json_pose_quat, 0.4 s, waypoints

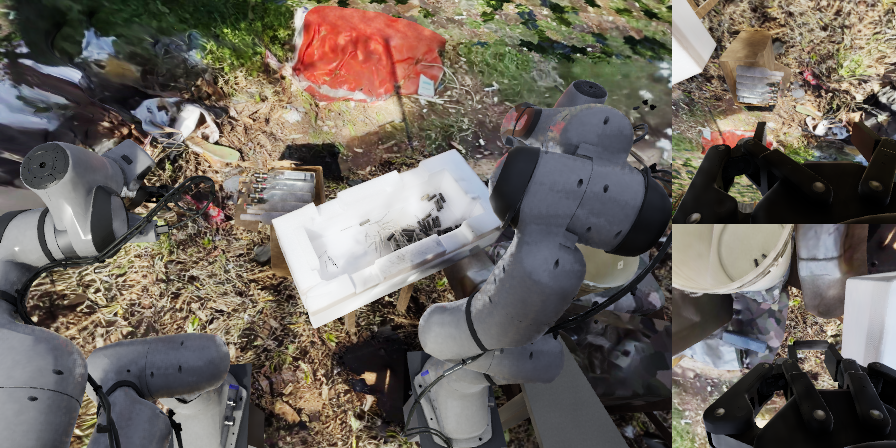R 475 -592 146, 4 -1 -100, -26 96 -2, 36. L 350 353 350, 45 -2 -89, 4 100 0, 89. Camera -197 -28 1084, 53 -1 -85, -7 -100 -2
{"right": {"position": [0.475, -0.592, 0.146], "rotation": [0.021, -0.132, 0.991, -0.007], "gripper": 0.036}, "left": {"position": [0.350, 0.353, 0.350], "rotation": [0.234, 0.019, 0.972, -0.003], "gripper": 0.089}}

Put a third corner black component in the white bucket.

{"right": {"position": [0.416, -0.760, 0.146], "rotation": [0.013, -0.042, 0.999, -0.003], "gripper": 0.000}}
